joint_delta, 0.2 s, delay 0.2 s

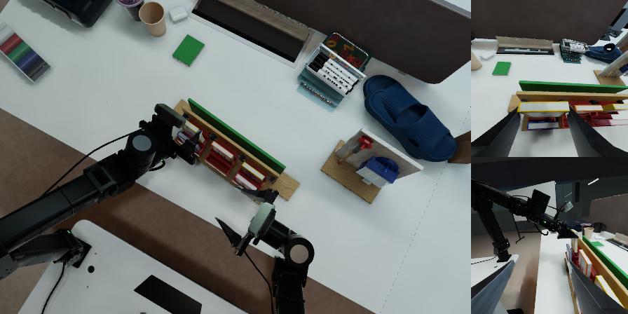R joints 20 96 41 64 -67 13, 304 -24 219, 6 100 7, 99 -5 -11, 82. L joints -22 82 57 -3 -7 -12, 425 161 183, 84 -20 -50, -15 -98 14, 63. Camera 248 -73 1126, 17 10 -98, 48 -87 0

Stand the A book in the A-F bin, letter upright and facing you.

R499500500500500500501 L497504493520483495487
